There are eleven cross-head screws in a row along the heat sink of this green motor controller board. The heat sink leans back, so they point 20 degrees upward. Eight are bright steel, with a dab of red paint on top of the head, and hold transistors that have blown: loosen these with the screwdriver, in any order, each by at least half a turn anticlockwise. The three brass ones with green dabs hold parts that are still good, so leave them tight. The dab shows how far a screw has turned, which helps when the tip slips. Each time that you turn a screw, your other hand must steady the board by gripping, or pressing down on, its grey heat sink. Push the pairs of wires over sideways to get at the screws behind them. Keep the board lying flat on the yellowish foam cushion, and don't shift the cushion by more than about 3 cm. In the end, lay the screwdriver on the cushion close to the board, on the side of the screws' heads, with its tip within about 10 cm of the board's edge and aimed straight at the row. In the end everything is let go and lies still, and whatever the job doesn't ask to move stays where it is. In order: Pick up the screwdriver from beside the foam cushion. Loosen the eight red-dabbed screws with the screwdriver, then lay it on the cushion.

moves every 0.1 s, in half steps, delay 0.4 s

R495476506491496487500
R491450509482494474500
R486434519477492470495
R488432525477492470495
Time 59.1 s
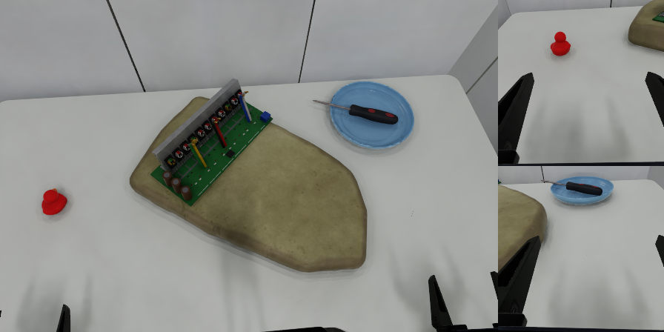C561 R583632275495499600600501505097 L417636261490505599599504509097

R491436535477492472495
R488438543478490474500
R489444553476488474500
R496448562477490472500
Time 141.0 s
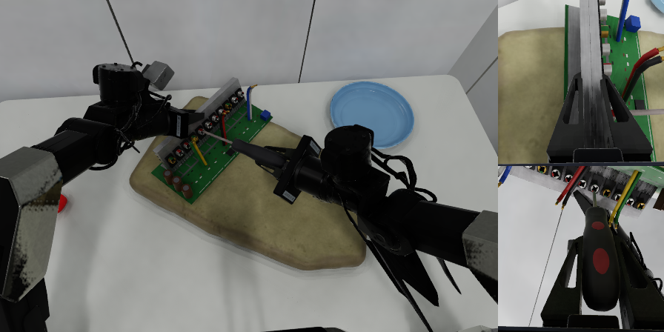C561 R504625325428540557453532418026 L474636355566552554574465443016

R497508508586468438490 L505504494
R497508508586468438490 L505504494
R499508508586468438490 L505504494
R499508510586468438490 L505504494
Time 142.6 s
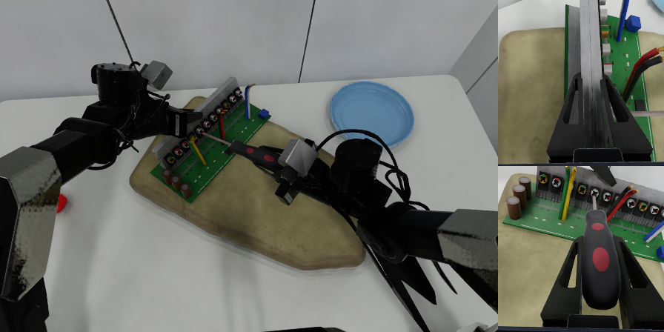C561 R502625324419523554545467583026 L473636355565552555575465443016

R499502510586468438490 L507504493
R499500512586466438490 L507504493
R499498512586466438490 L507504493
R497498512586468440490 L507504493
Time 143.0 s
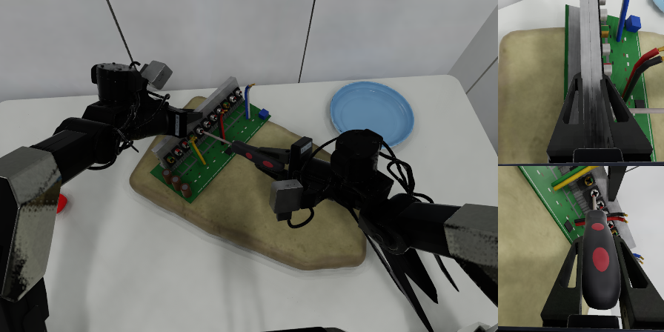C561 R502626324417528548504417556026 L473636355565552555575465443016

R499496512588468440490 L507504493
R499496512590468438490 L507504493
R508490503552484465490 L507504493
R517484494515498493490 L507504493
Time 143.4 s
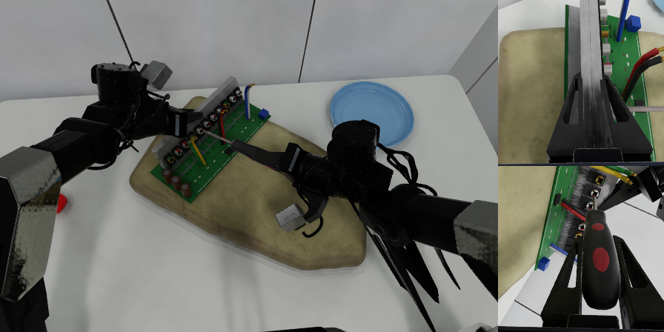C561 R503627324419537546451414484026 L473636355565552555575466444016

R523484488491506509490 L507504493
R524486482476510518490 L507504493
R531484473470516517490 L507504493
R540476464469518513490 L507506493
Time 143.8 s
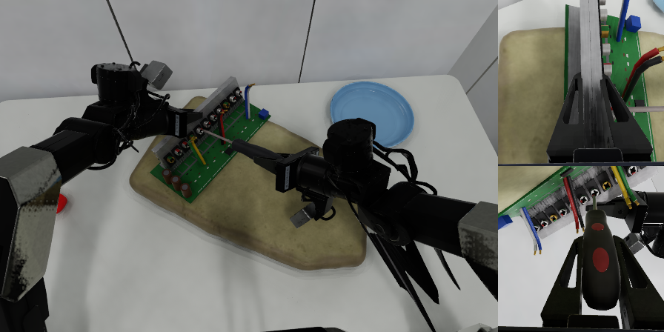C561 R504626325423540550436451441026 L473636355565552555575466444016

R509478451475514514490 L507504493
R475486443481510514490 L507504493
R450500433483506514490 L507504493
R448506431481506512490 L507504493
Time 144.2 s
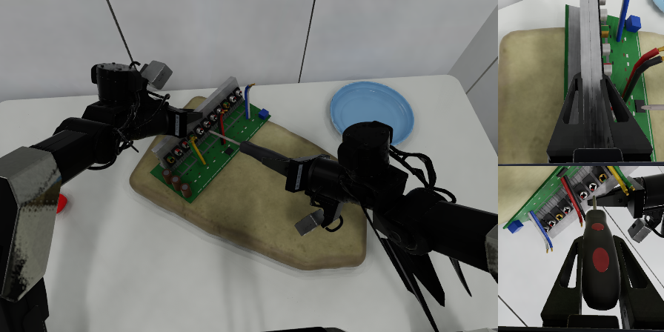C561 R508623321423541549437436456026 L473636355565552555575466444016

R449510469478506516490 L507506493
R451516505478506518490 L507504493
R466522523485506513490 L507504493
R492516523481508512490 L507506493
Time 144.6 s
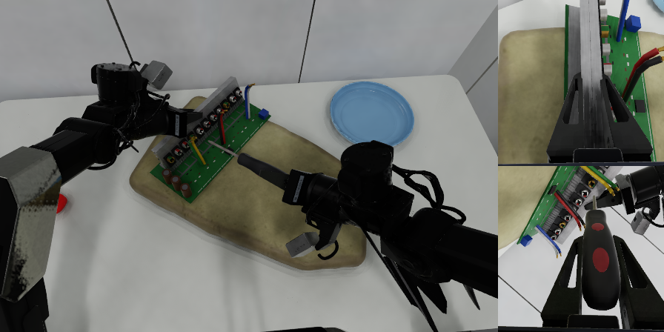C561 R505621312424541551441424474026 L473636355565552555575466443016

R512502521474512520490 L507504493
R520494526476514522490 L507504493
R520498524480512518490 L507504493
R516502520483510512490 L507506493
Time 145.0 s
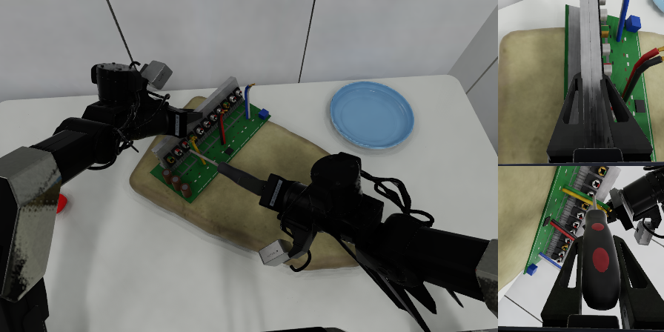C561 R497624310422540549449415488026 L473636355565552555575466443016

R511506511489506505490 L507506493
R504506500487506507490 L507504493
R499506490481508512490 L507504493
R497502488483508512490 L507506493
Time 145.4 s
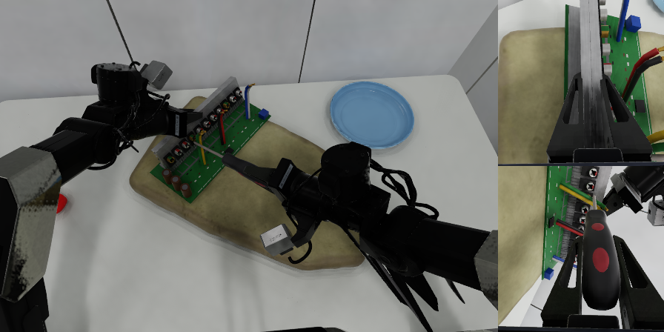C561 R499622314421536549461408506026 L473636355565552555575466443016

R499502490459520532490 L507506493
R500502496431534554490 L507504493
R500504498420538561490 L507504493
R500504498422538561490 L507506493
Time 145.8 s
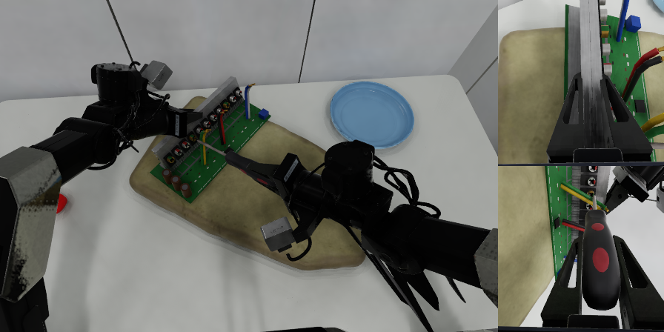C561 R500623315421536549469407518026 L473636355565552555575466443016

R500506496420536561490 L507504493
R500508496420536561490 L507504493
R500506498420538559490 L507504493
R500506496420538559490 L507506493
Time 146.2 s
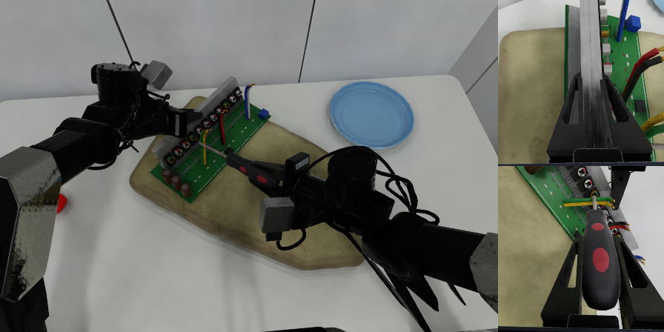C561 R500622315420530552514425564026 L473636355565552555575466443016

R498504496420536561490 L507506493
R500504496422536561490 L507506493
R500502498422538561490 L507506493
R500502496422538561490 L507504493
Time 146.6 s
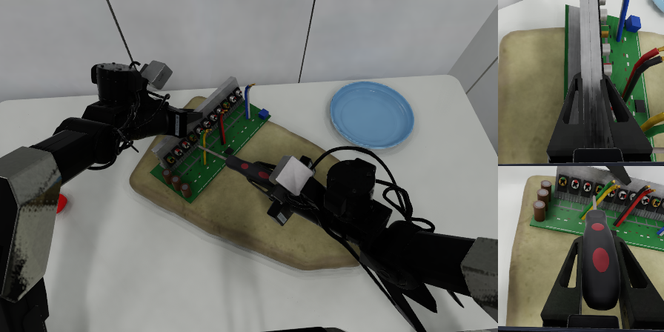C561 R500622315423527558557488581026 L473636355565552555575466443016

R498502496420538561490 L507504493
R498496498422538561490 L507504493
R498496498422538561490 L507506493
R498494498422538563490 L507506493
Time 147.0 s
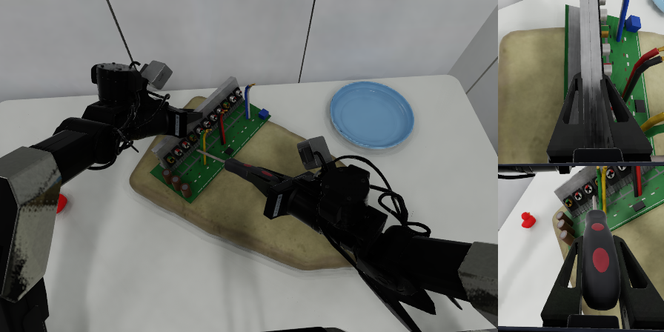C561 R501623315428529563565559548026 L473636355565552555575466443016

R498496498422538561490 L507504495
R500494500422538561490 L507506493
R500494500422538561490 L507506493
R500494500422538563490 L507504493
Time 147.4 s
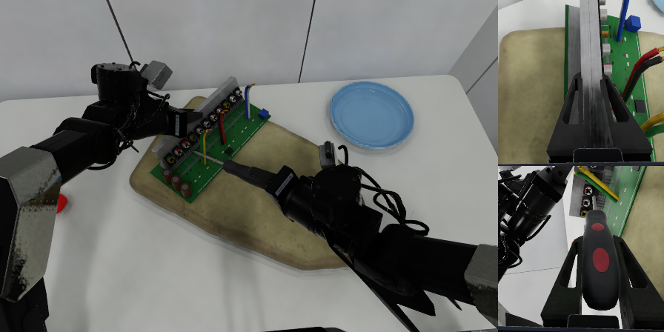C561 R501624315432535564533593484026 L473636355565552555575466443016

R496498502448524543490 L507506493
R493500507472514523490 L507506493
R495502508487506509490 L507506493
R498502504 L507506493
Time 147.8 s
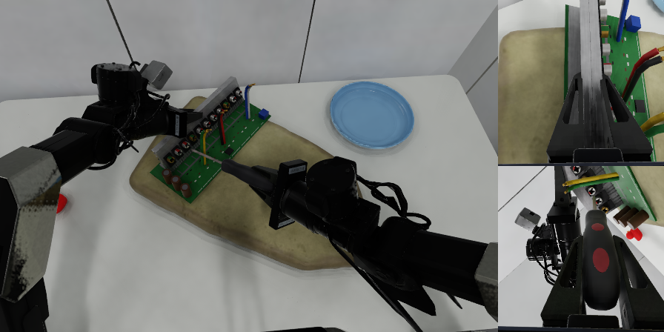C561 R500624314432541561480569431026 L473636355565552555575466443016

L507506493
L507504493
L507506493
L507504493
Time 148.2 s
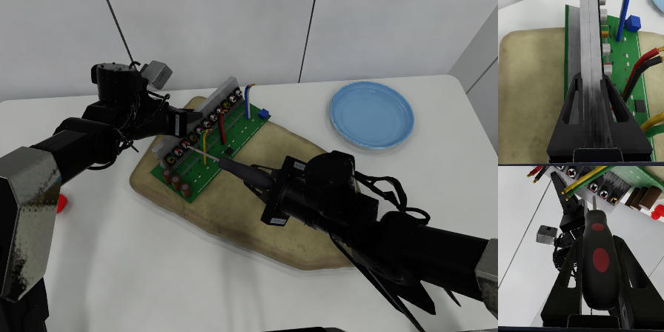C561 R499624314431542559463550422026 L473636355565552555575466443016

L507506493
L507504493
L507506493
L507506493
L507506493
L507504493
L507506493
R498502502487506511490 L507506493
R496504504476512520490 L507504493
R496504504483508512490 L507504493
R498502502496502504490 L507504493
L507506493
L507506493
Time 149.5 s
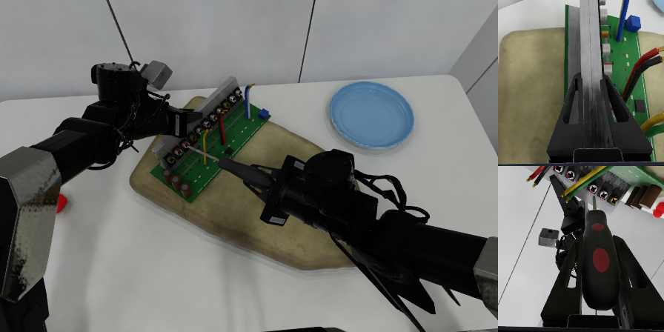C561 R499624315431543558459544420026 L473636355565552555575466443016

L507506493
L507504493
L507506493
L507506493
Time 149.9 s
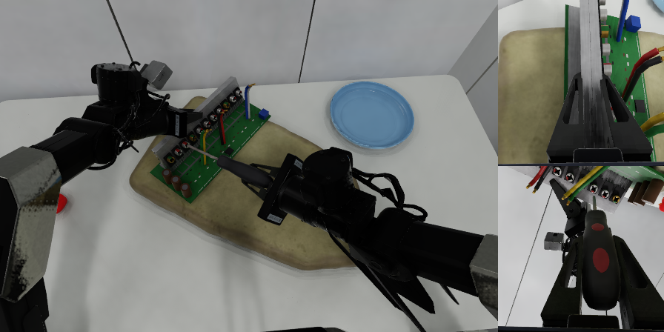C561 R498624315431543558456539419026 L473636355565552555575466443016

L507504495
L507504493
L507506493
L507504493
L507506493
R502510502 L507506493
R503520506 L507506493
R497520508 L507504495
R491516509 L507506493
R485510511 L507506493
R483506512 L507504493
R485498511539484473490 L507506493
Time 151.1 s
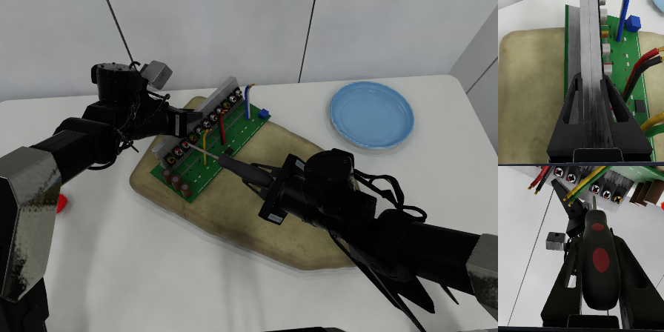C561 R498625316430542558455538419026 L473636355565552555575466443016

R485498511575470447490 L507504493
R487500509588466440490 L507506493
R489502507586466442490 L509506493
R489502505586466440490 L509506491
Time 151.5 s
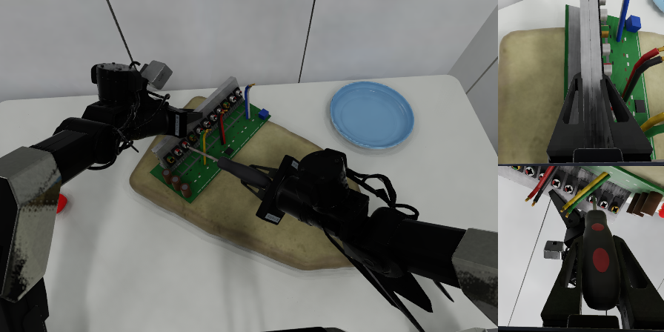C561 R498628317431543558459544420026 L473636355565552555575466443016

R490504503586464440490 L511506491
R490506503584464440490 L511506491
R492508503584464438490 L511506491
R490510501582464435490 L511506491
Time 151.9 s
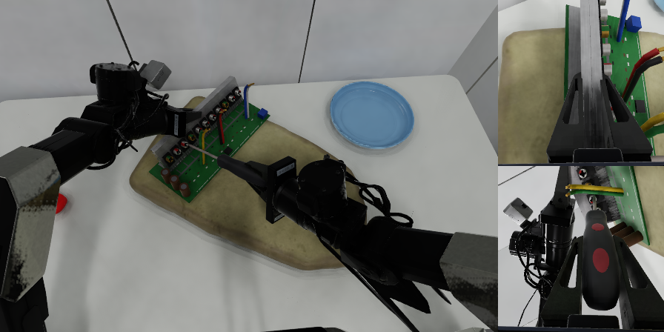C561 R498627318433535566507591459026 L473636356565552555575466443016

R490512499582464435490 L511504491
R492514501582464435490 L511506491
R494518499581462433490 L511506491
R494518501581464433490 L511506491
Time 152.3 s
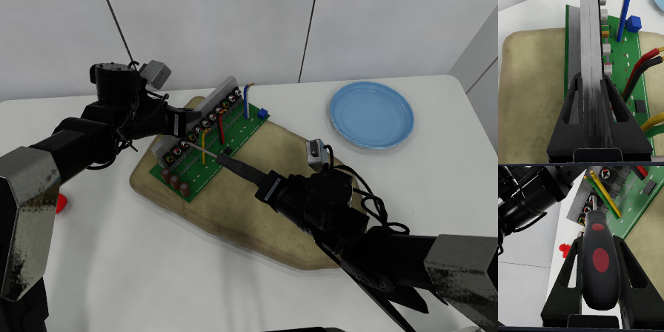C561 R497625318429523567551582526026 L473636356565552555575466443016

R496520502581466433490 L511506491
R498520504581468433490 L511506491
R497518506581470431490 L511506491
R499518508581470431490 L511504491
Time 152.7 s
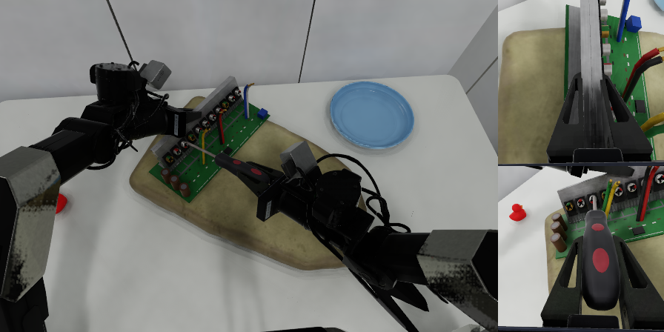C561 R496624317422517560562519576026 L473636356565552555575466443016

R501518510581472433490 L511506491
R503516514583472433490 L511506491
R504514516585474434490 L511506491
R504510518584474436490 L511506491
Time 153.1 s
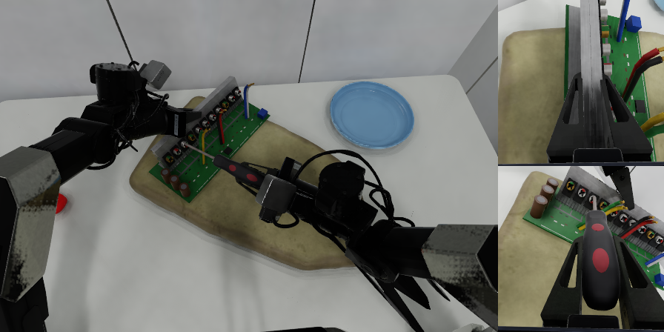C561 R495624316417519552538452579026 L473636356565552555575466443016

R504510518584474436490 L511506491
R502506518586474436490 L511506491
R500504518588474438490 L511504491
R499500516588472438490 L511504491
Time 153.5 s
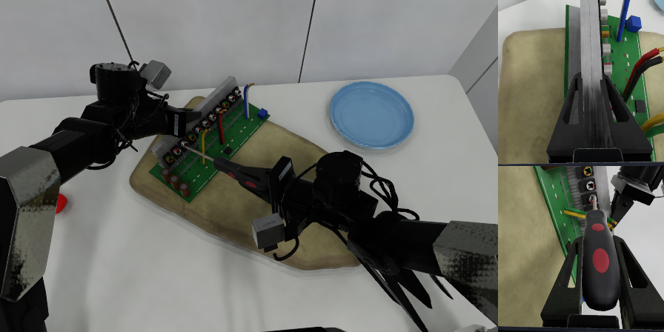C561 R495626315415529545482405527026 L473636356565552555575466443016

R497498516588472438490 L511506491
R505492507552486465490 L511506491
R512486497515498491490 L511506491
R519484492491508509490 L511504491
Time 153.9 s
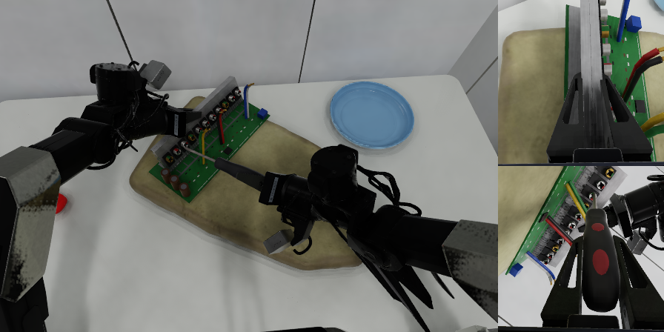C561 R496628315420537547443428460026 L472636356565552555575466443016

R523484486476512518490 L511506491
R506482482469510513490 L511506491
R488476481463508505490 L511506491
R478476480471506505490 L511506491
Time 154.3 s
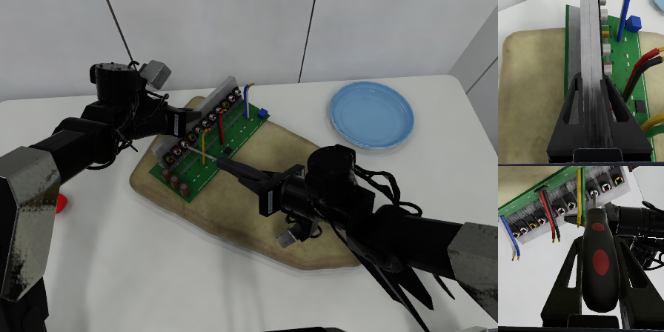C561 R497627316423539550436454438026 L472636356565552555575466443016

R480480482485504511490 L511506491
R486496483489504511490 L511506491
R489500485491504509490 L511506491
R493502489461518529490 L511506491
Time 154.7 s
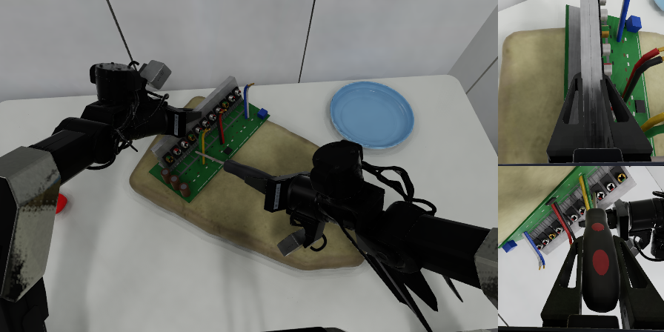C561 R499625313425546548435438457026 L473636356565552555575466443016

R497498494433532552490 L511504491
R498498498424536561490 L511506491
R500500498422536561490 L511506491
R502502498422536559490 L511506491
